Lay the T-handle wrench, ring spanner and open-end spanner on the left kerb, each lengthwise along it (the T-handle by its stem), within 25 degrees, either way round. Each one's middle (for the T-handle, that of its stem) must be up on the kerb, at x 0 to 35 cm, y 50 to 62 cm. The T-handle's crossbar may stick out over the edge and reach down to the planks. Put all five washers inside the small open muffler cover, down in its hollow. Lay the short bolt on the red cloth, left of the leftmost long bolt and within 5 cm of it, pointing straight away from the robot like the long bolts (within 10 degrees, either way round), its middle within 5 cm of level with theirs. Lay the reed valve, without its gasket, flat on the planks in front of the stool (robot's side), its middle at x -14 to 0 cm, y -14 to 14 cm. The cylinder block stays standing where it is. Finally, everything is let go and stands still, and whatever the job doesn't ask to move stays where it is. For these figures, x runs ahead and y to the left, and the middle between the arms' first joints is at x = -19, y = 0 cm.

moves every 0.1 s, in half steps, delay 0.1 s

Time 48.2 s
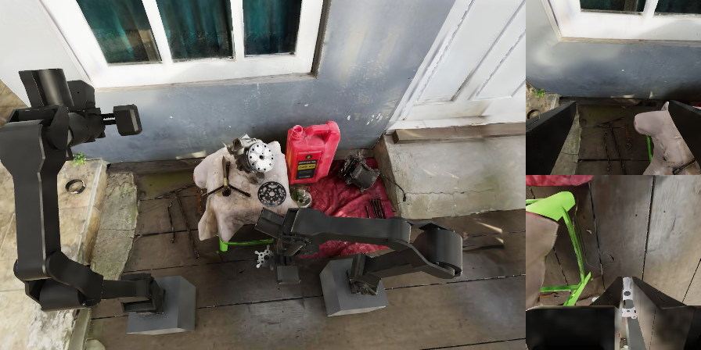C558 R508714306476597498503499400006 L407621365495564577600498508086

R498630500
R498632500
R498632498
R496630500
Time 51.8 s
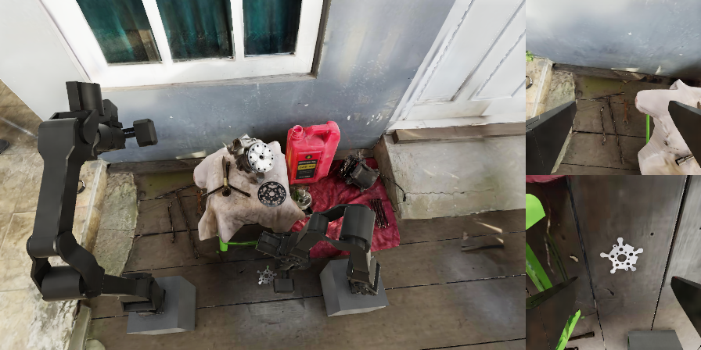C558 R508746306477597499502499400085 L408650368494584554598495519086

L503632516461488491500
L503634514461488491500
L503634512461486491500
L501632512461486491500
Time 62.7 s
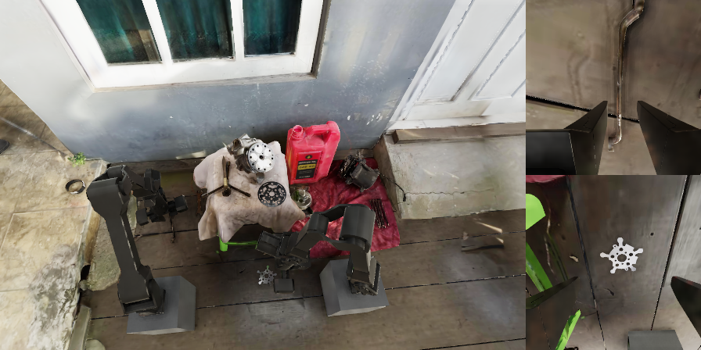C558 R508746306477597499502499400085 L399762357502600497594499534027

L504548498
L502534500
L500518500
L500506500500500500473
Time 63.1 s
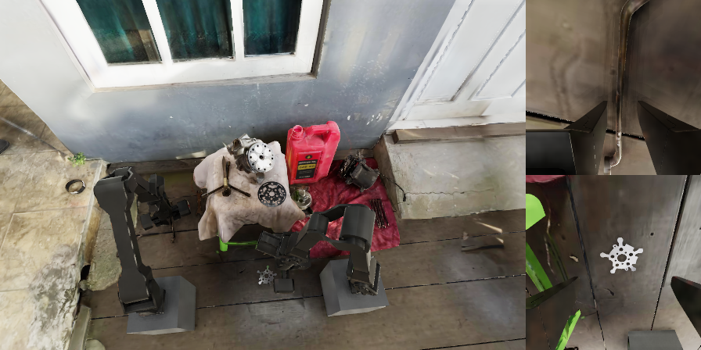C558 R508746306477597499502499400085 L400768357502600497593499536027

L500502502500500500473
L500500502500500500487
hold
hold
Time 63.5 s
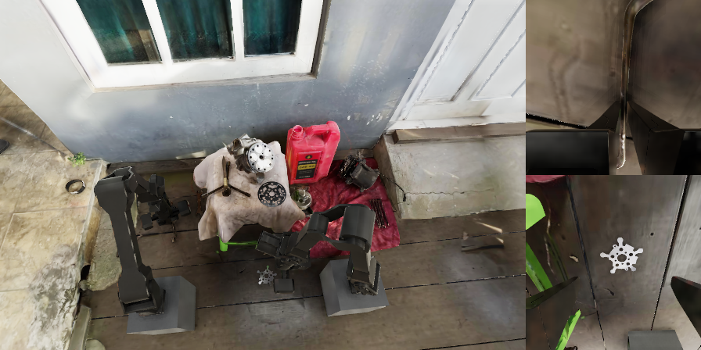C558 R508746306477597499502499400085 L400769357502600497593499536005

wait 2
L498478498500502502496
L496454498500504504496
L462440481497510510496
L431438464497514514496
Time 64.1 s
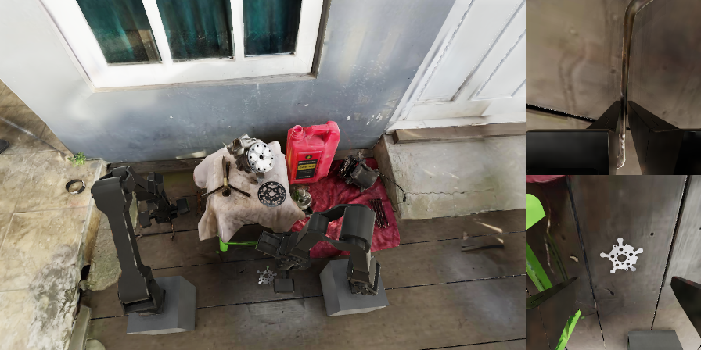C558 R508746306477597499502499400085 L398761356500600497595501533005

L400462447497514514496
L389488438497514514496
L385500434495514514496
L385498438497514514496
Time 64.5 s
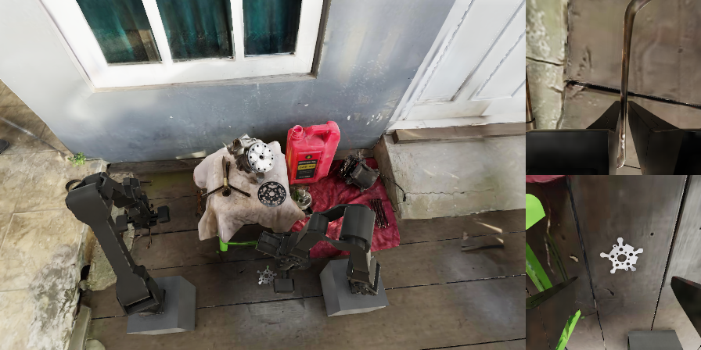C558 R508746306477597499502499400085 L376757345491599495597510523005

L385500438497512512496
L385500436497514512496
L396504445497512512496
L410510452497512512496
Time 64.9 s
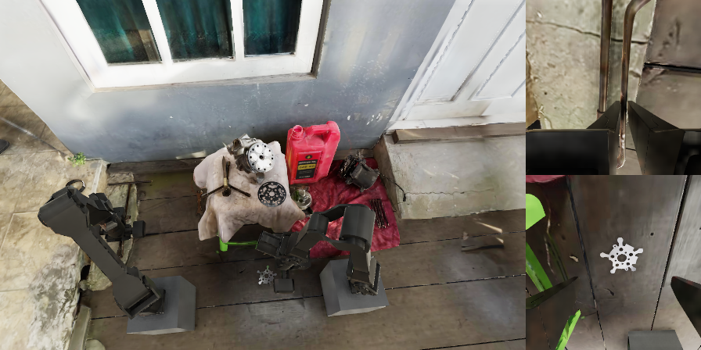C558 R508746306477597499502499400085 L354757333483598495598518513005

L434524470497506506496
L453534484
L476530496
L490520499
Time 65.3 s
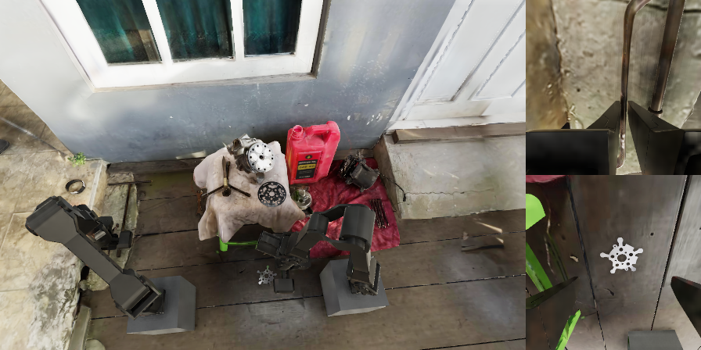C558 R508746306477597499502499400085 L344762329480598495597520511005

L498508502500502500518
L500502500500500500518
L500500500502500500516
hold
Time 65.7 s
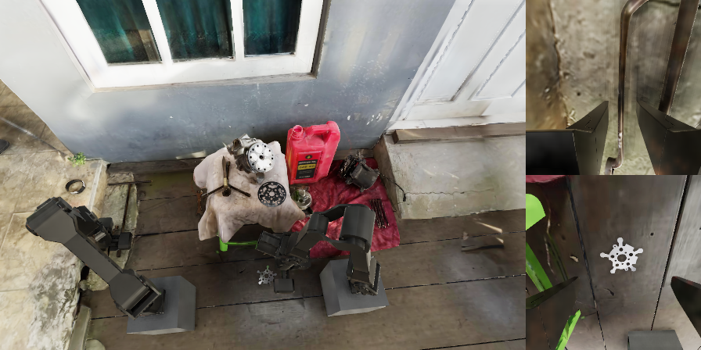C558 R508746306477597499502499400085 L344763329480598495597520511023

hold
hold
hold
L506478503
L514458501498502496500
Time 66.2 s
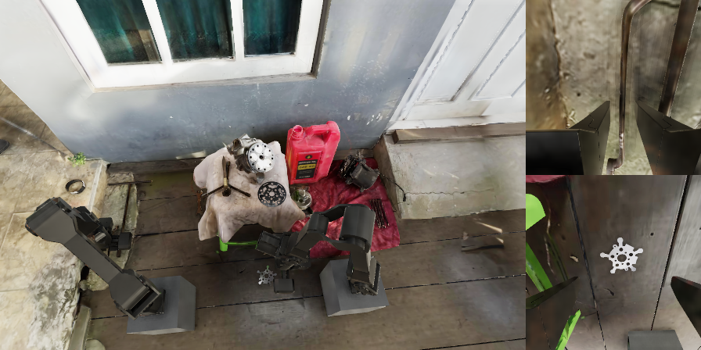C558 R508746306477597499502499400085 L344762329480598496597520511022

L548456522501504492505
L581466537501506490505
L606490553501506490507
L610508556501504490500
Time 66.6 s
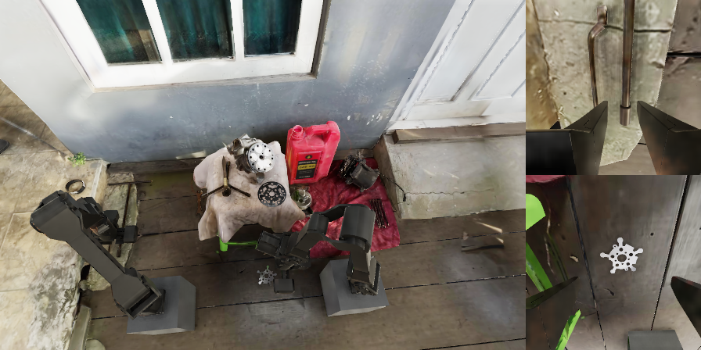C558 R508746306477597499502499400085 L357755336486599496599515507028

L613516560501504490507
L613516560501504490500
L611516560501504490506
L611516560501504490500
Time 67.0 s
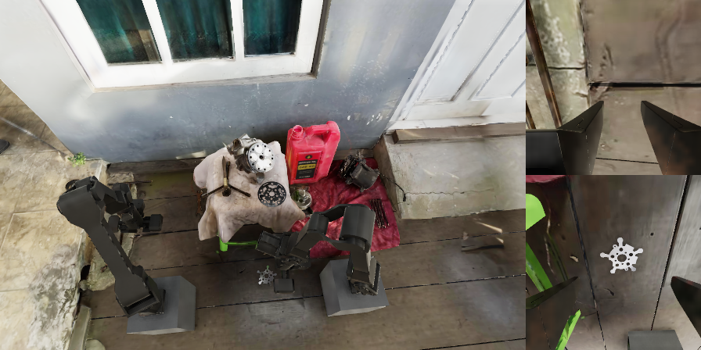C558 R508746306477597499502499400085 L380758348491600497600509504035

L611516560499504490507
L613516560499504490505
L613514560501506490506
L611514560501506490500
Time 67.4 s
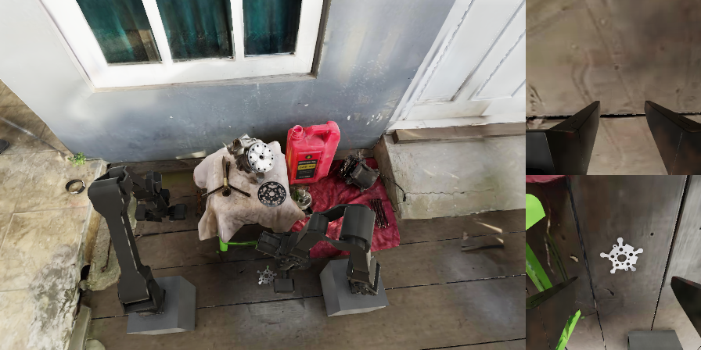C558 R508746306477597499502499400085 L402761360498600496600502501042

L606514547501504492500
L600512533501500494500
L583508517
L567504512
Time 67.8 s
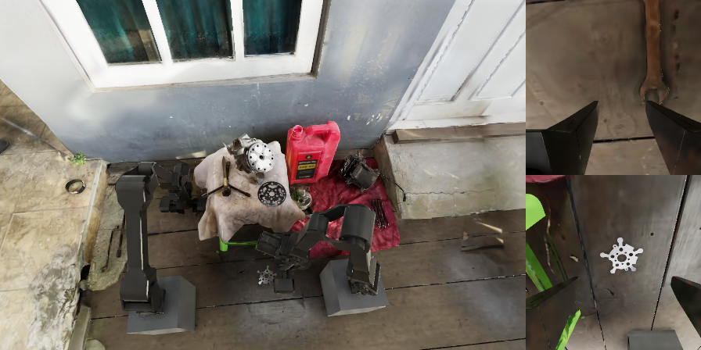C558 R508746306477597499502499400085 L422764367501600497600499499043

L536504503
L512502501
hold
hold
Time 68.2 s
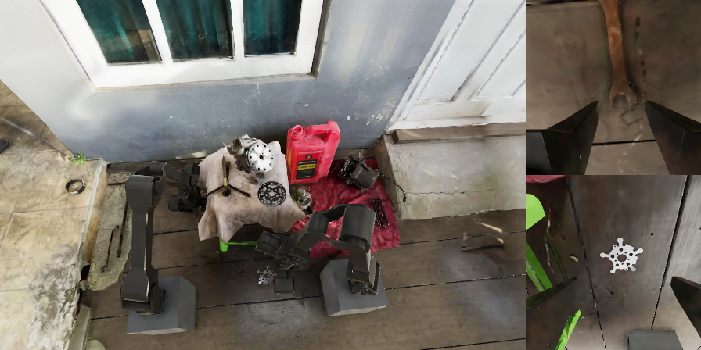C558 R508746306477597499502499400085 L426764367501600496600499500043

hold
hold
L502516498
L502528498500496500500
L502526498
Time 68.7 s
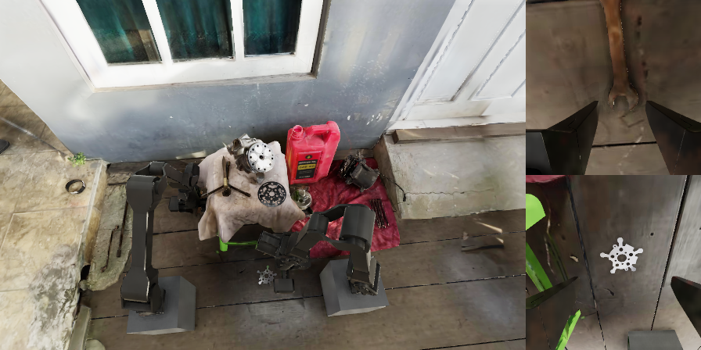C558 R508746306477597499502499400085 L426767367501600496600499500043

L500516500
L500508502
L500506500
L500502500500500500469
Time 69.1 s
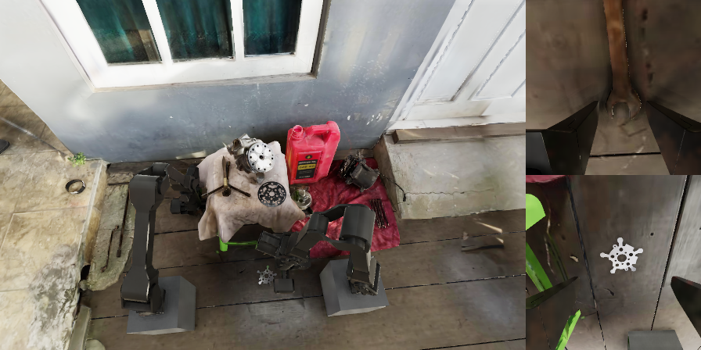C558 R508746306477597499502499400085 L426769367501600496600499501043

L500500500500500500469
L500502498500500500481
L502502500500502500486
L502502498500502500486
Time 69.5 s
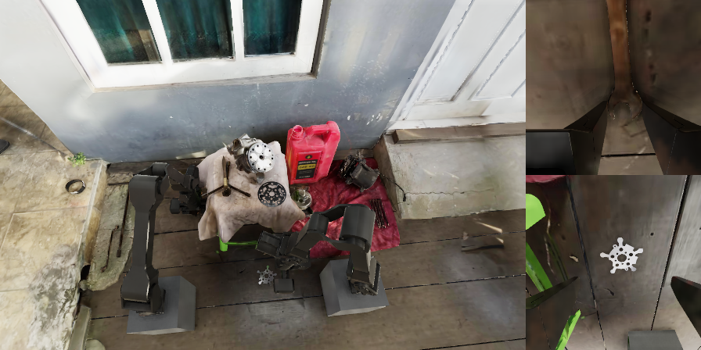C558 R508746306477597499502499400085 L425769367500600496600500502027

L502500500500500498486
hold
hold
hold
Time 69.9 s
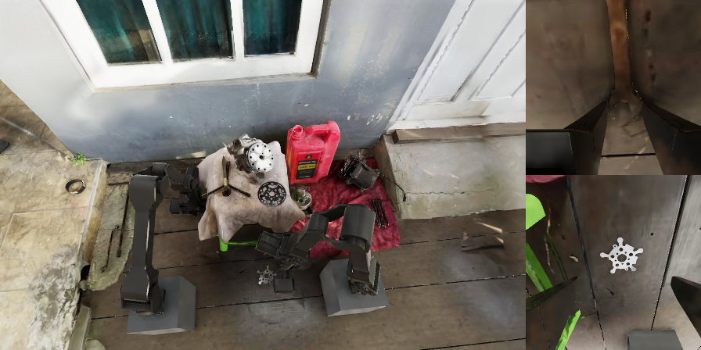C558 R508746306477597499502499400085 L426769367501600496600499501027

hold
L490480499
L480458498
L432452496
L390458493500500502490
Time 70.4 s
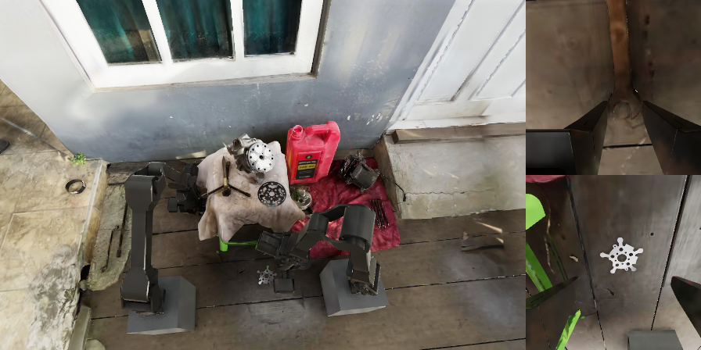C558 R508746306477597499502499400085 L423765367502600496600498501027

L364474492499500508490
L362482494499498514490
L362488494499498516490
L360488496499498514490
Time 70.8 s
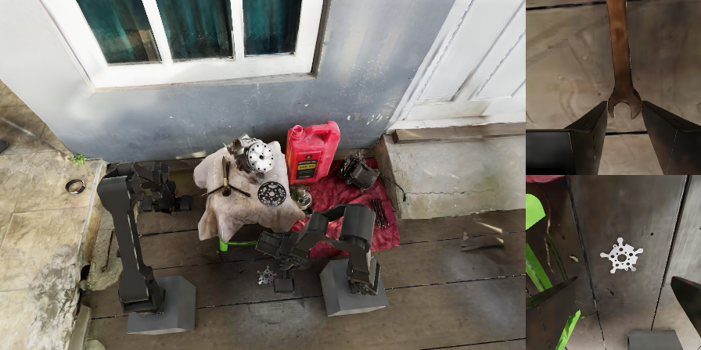C558 R508746306477597499502499400085 L394759365496600496600505502027

L360488496499500514490
L360488496499500514490
L360488496499498514490
L360488496499498514490
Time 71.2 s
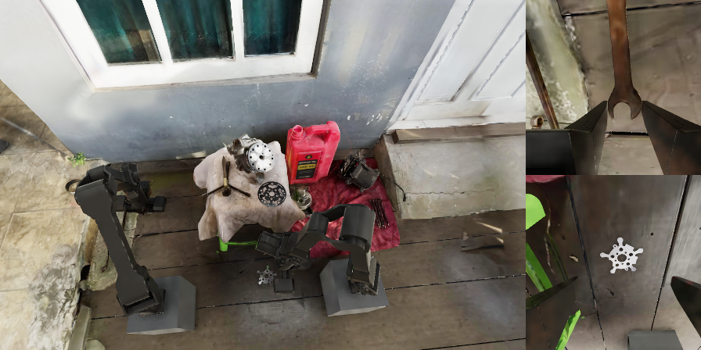C558 R508746306477597499502499400085 L367758365487599495599513502027

L370494493499498514490
L380500494499500512490
L414516497499500506490
L440532497
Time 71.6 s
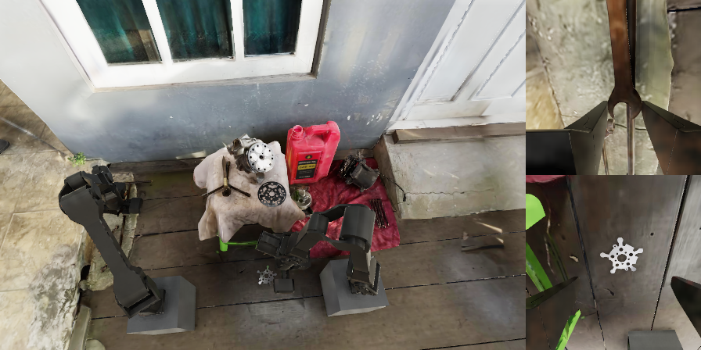C558 R508746306477597499502499400085 L344758364480598495598520502027

L472530496
L488520499
L494506499500500502514
L496500500500500502513
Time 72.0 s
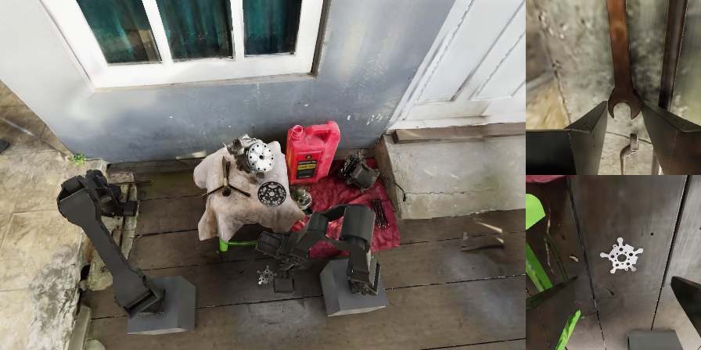C558 R508746306477597499502499400085 L341763364480598495598520502028

L500500498500500500510
hold
hold
hold
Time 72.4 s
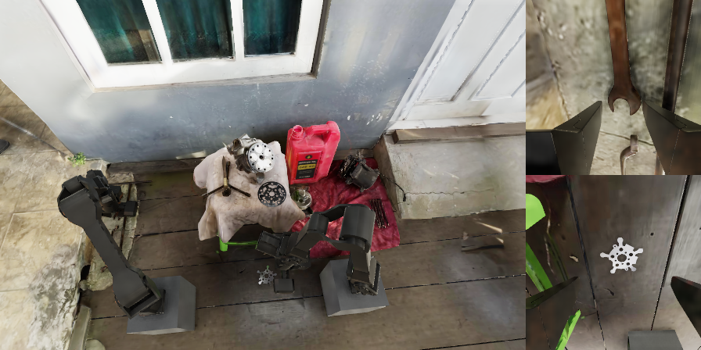C558 R508746306477597499502499400085 L341763364480598495598521502038

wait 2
L506474501500498496509
L510452499501498492509
L529418488503496484519
L549398472502496478515
L560390459504494476523
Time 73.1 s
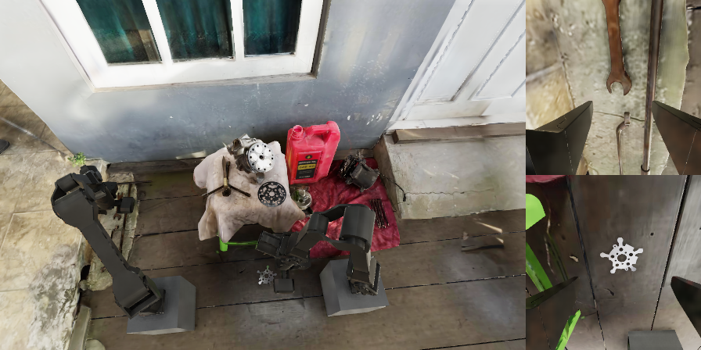C558 R508746306477597499502499400085 L346748362489599496599511504065

L564394451504494476513
L554416458502496482516
L541434469501498486506
L521468484501498492505
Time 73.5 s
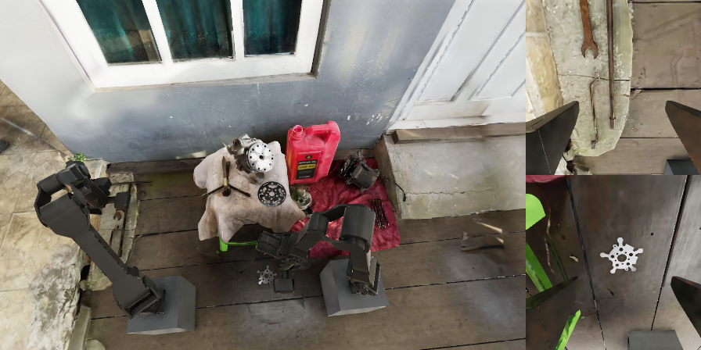C558 R508746306477597499502499400085 L356731354502600497600498507087

L508490495
hold
hold
hold
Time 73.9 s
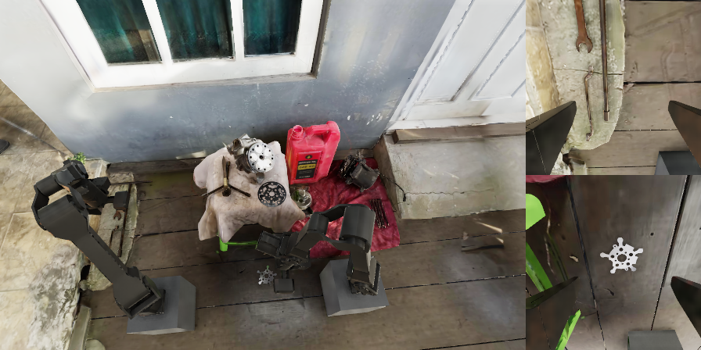C558 R508746306477597499502499400085 L357729353504600497600496508086

hold
hold
hold
hold
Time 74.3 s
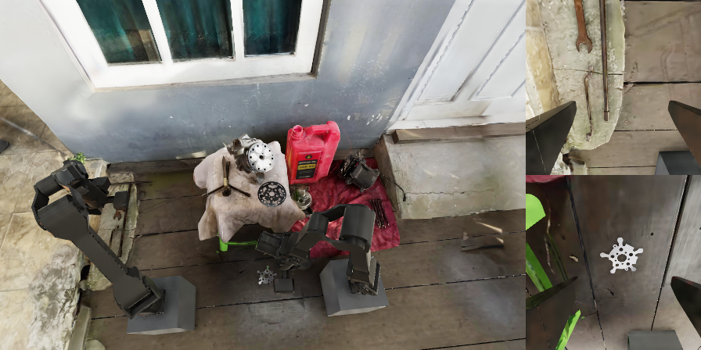C558 R508746306477597499502499400085 L357729353504600497600496508086

hold
hold
hold
hold
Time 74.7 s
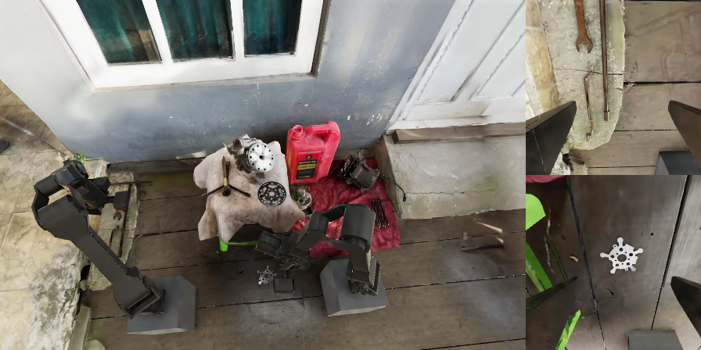C558 R508746306477597499502499400085 L357729353504600497600496508086

hold
hold
hold
hold
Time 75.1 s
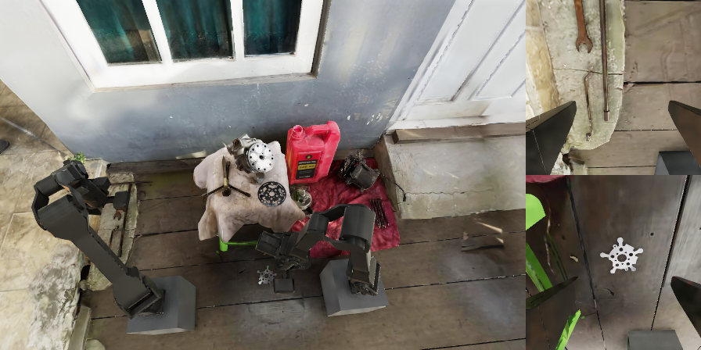C558 R508746306477597499502499400085 L357729353504600497600496508086

done
